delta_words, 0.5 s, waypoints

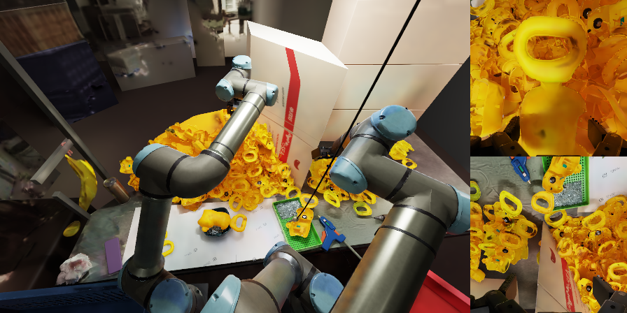R 320 519 475, 0 87 49, -100 1 -2, 88. L 19 607 824, 0 99 13, -97 -3 23, 80. Camera 943, -2 73 69, 100 2 0

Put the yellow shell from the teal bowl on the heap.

L right 3 down 10 away 31 cw 1 close 40
